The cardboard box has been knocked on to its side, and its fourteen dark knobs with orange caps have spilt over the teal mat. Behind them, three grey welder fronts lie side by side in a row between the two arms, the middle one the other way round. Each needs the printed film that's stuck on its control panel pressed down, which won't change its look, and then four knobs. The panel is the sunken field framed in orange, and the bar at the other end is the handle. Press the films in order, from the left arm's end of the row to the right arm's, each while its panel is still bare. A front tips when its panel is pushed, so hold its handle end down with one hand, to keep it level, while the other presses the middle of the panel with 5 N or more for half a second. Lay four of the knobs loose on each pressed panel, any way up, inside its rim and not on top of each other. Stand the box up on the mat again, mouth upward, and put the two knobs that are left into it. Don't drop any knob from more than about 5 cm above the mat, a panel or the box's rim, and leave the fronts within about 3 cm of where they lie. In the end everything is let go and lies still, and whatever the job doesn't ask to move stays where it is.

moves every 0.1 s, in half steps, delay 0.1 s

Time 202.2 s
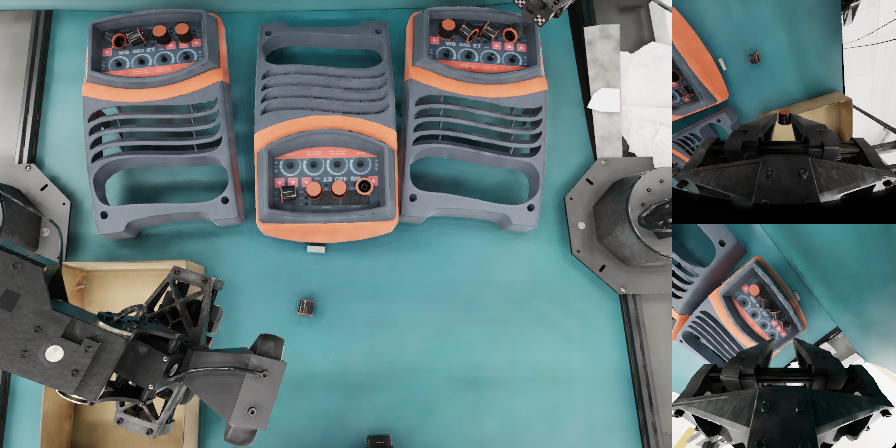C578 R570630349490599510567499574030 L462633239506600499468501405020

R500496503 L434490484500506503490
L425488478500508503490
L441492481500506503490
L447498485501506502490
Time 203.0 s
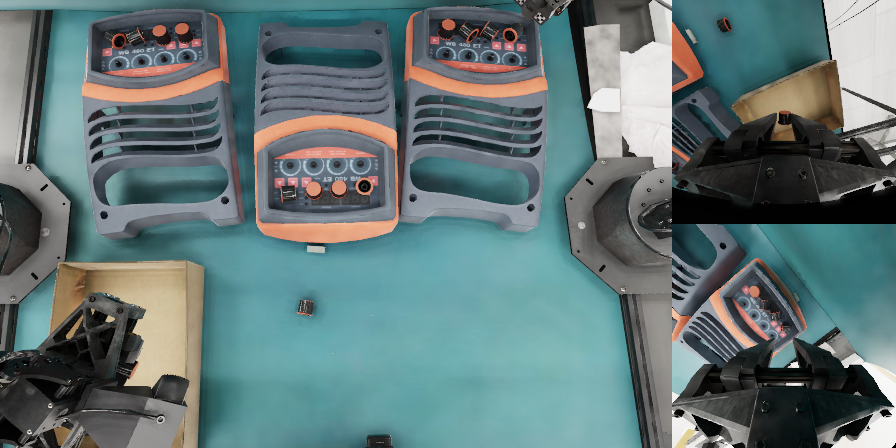C578 R570629350490599510567499574030 L443632234504600499462501407020

L479504495
L488508497
L492514499
L494516499
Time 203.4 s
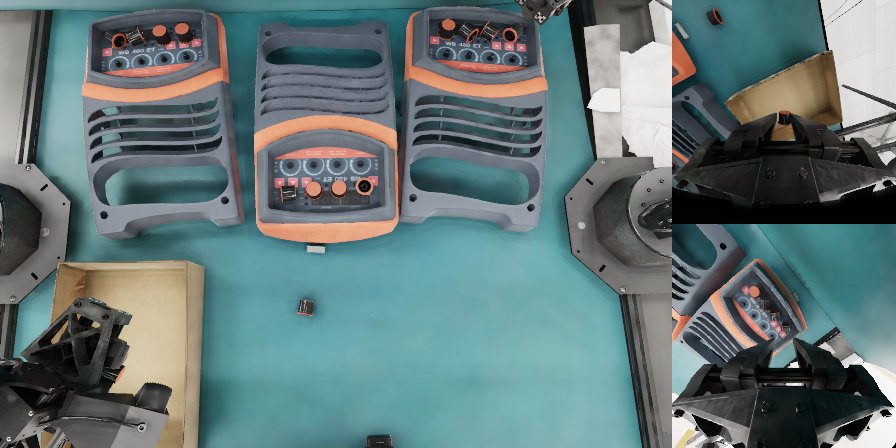C578 R570629350490599511567499574030 L441633234504600499461501408020

L496518498
L497518500
L497518500
L497514500
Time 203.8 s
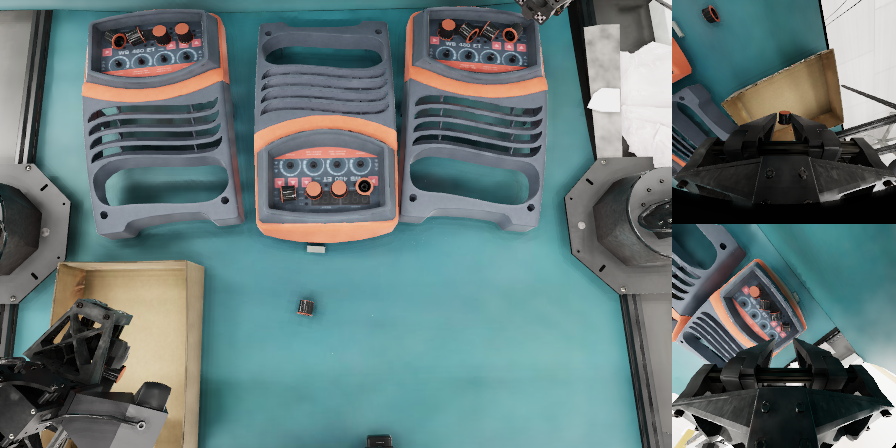C578 R570629350490599511567499574030 L440635233504600498461500408020

L497510500
L498508501
L498508501
L500506500
L500506500
L498508501
L500506500
L500506500
L500506500
L500506500
L500506500
L500504500
L500504500
L500526500
L500546500
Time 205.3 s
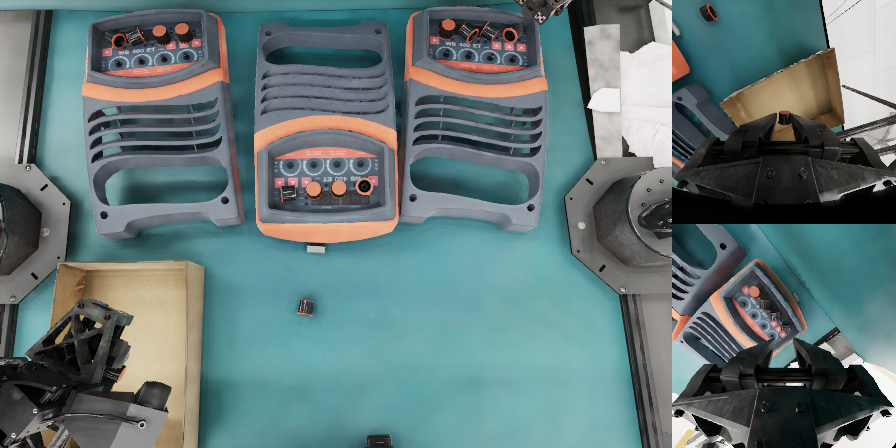C578 R570629350490599511567499574030 L440637233504600499461500408020

L500566500
L498574501
L498554501
L498546501
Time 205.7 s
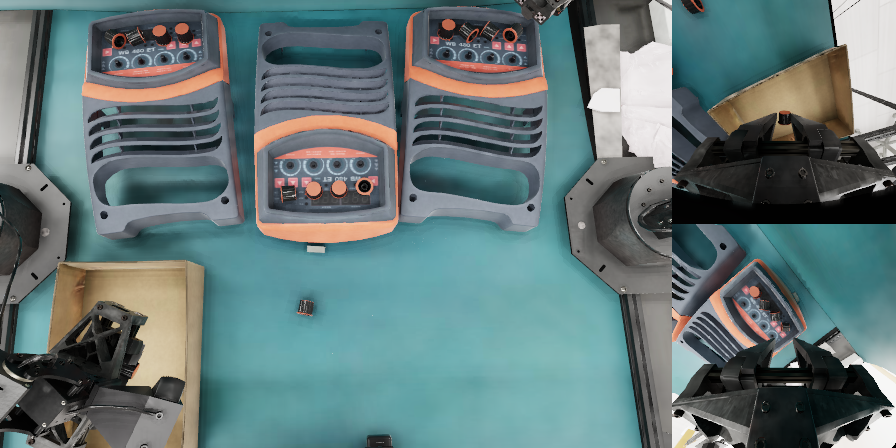C578 R570629350490599511567499574030 L440647233504600499461500408020

L498546501
L497546502
L498540501
L498534501
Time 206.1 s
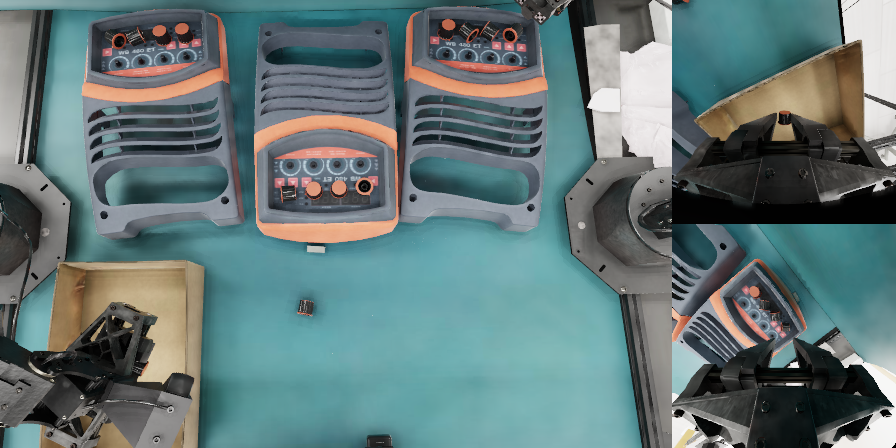C578 R570629350490599511567499574030 L440654233504600498461500408020

L497530502
L497524502
L498522504
L498520504
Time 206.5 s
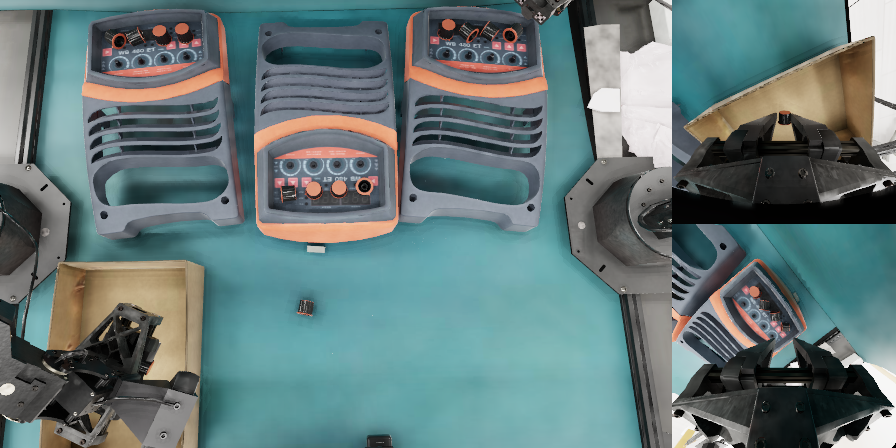C578 R570629350490599511567499574030 L440657233504600498461500408020

L497522502
L497522502
L495516504
L495510504
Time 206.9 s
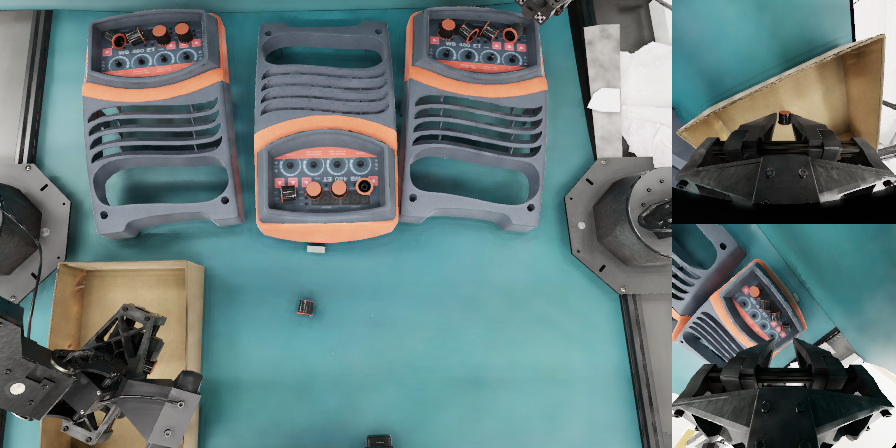C578 R570629350490599511567499574030 L440660233504600498461500408020

L495508504
L497506502
L495506504
L496506505
L497506502
L498506504
L497506502
L497506502
L497506502
L497506502
L497506502
L497504502
L497504502
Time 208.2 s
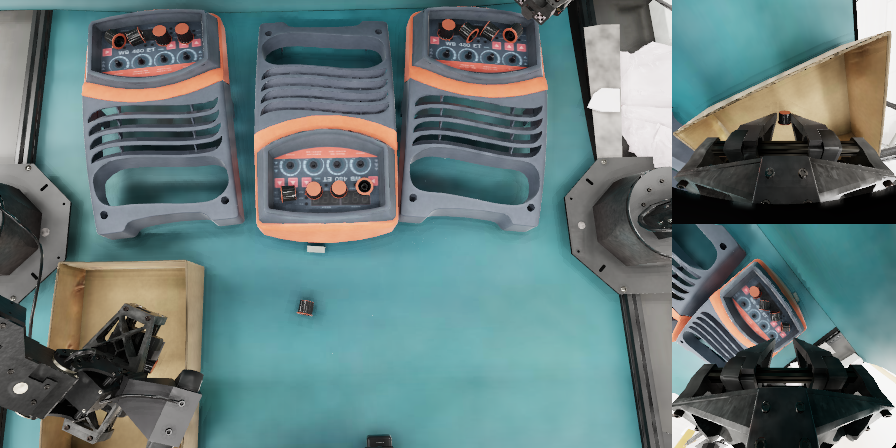C578 R570629350490599511567499574030 L440661233503600499461500408020

L497504502
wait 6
L501500502500500500514
L500500500500500500512
L500500500500500500508
hold
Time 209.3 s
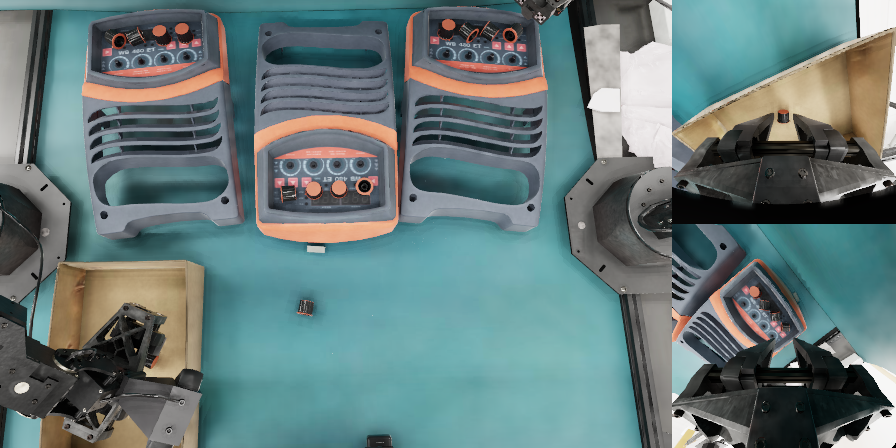C578 R570629350490599511567499574030 L440661233503600499461500408030

hold
hold
L500474500
L500448500
L503406498
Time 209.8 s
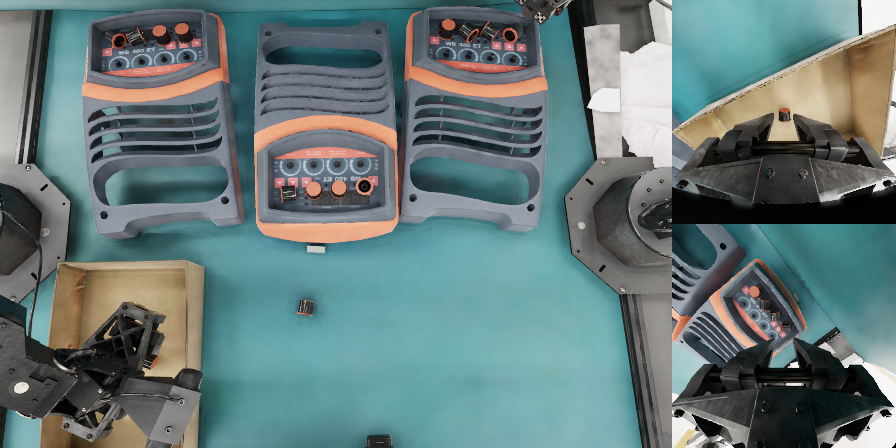C578 R570629350490599511567499574030 L438659234501600501461501408030

L510374493
L514358495495496494500
L518354497496492491500
L545406507497490492500
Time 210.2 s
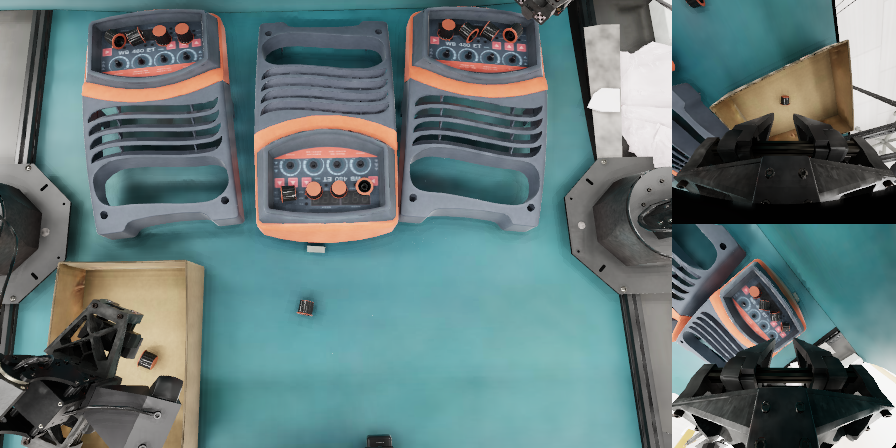C578 R570629350490599511567499574030 L439638234503600500463501407030

L568458515497490492500
L583492526497488492500
L564498520496492495500
L567502518496492495500
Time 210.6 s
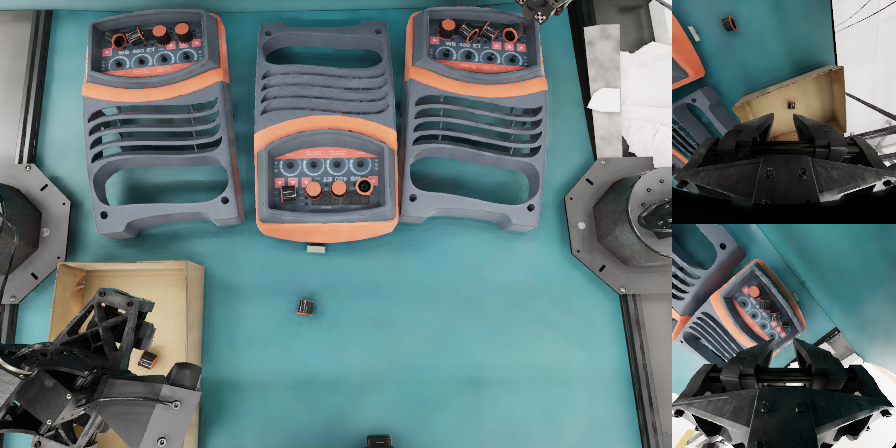C578 R570629350490599511567499574030 L449635237505600500469501405030

L575506517498492494500
L585510522497492492500
L567504518497494492500
L569504519498494494500
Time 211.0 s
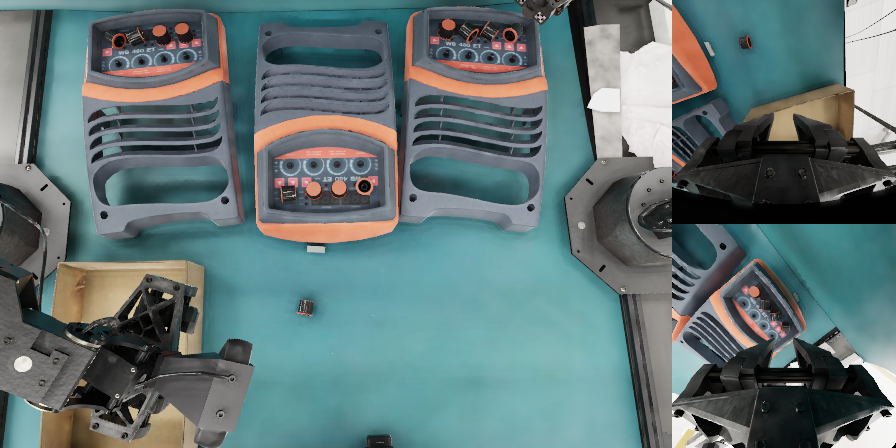C578 R570629350490599511567499574030 L460638240506600500473501404030

L577504520498492494500
L587508523497490492500
L569502519497494492500
L569502519497494492500
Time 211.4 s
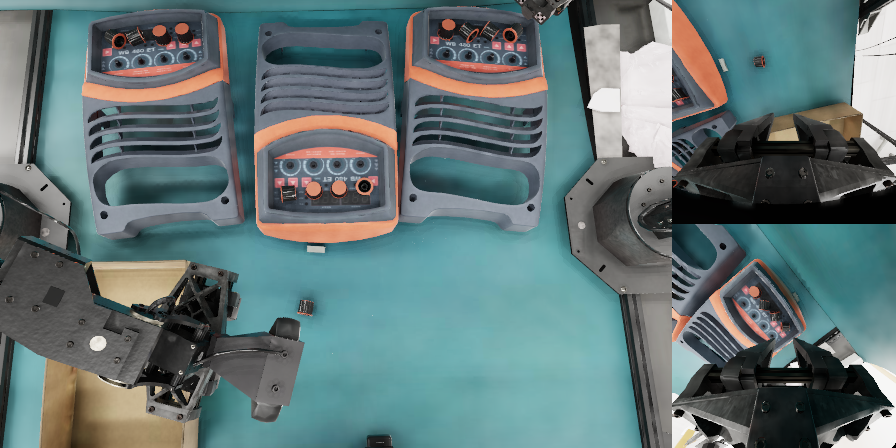C578 R570629350490599511567499574030 L472642244508600500477501403030

L579502519497494492500
L588504525497492492500
L570498521498492494500
L562502517498494494505
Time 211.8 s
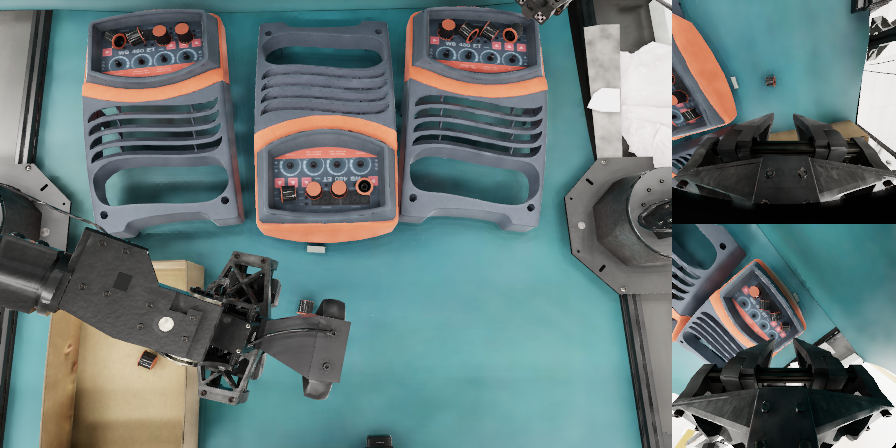C578 R570629350490599511567499574030 L482645247509600499481501402030

L557504513498494494505
L555504514497494492500
L551500515497496492500
L544496512497496492500
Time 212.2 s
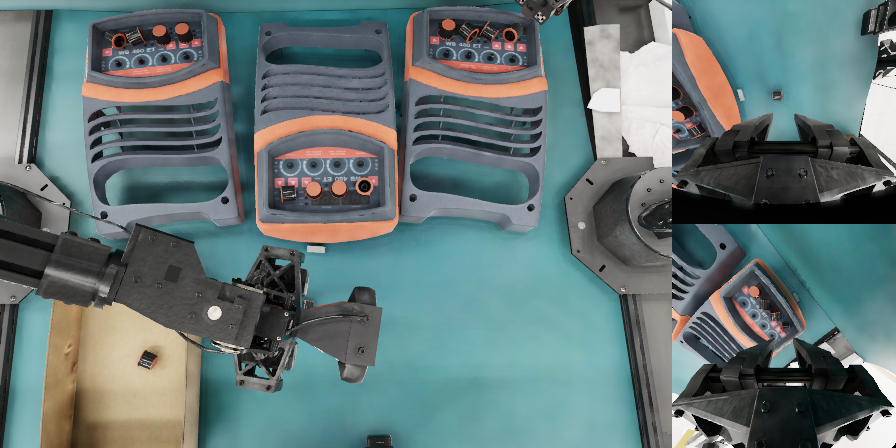C578 R570629350490599511567499574030 L490648249510600499484501401034

L534492510497498492500
L526492505498498494500
L522494503498500494500
L520496503498500494500
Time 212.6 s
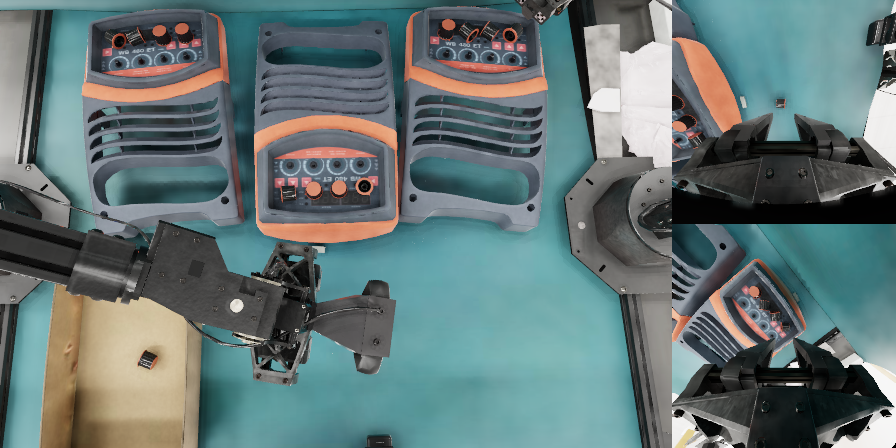C578 R570629350490599511567499574030 L492651249510599499485501401034

L518496504498500494500
L516498505498498494500
L515496507498498494500
L514492505
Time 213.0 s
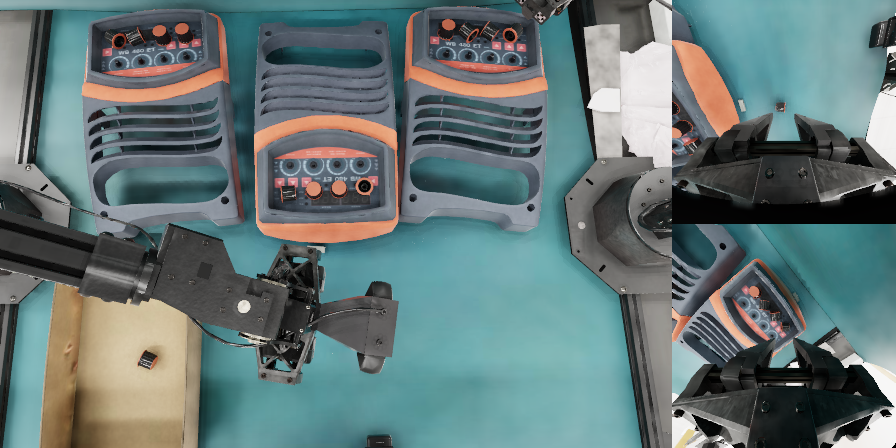C578 R570629350490599511567499574030 L493653249511599499485501401034

L510490507
L509488506
L508488507
L509488506
L509488506
L506488505
L506486505
L506486505
L506486505
L506486505
L506486505
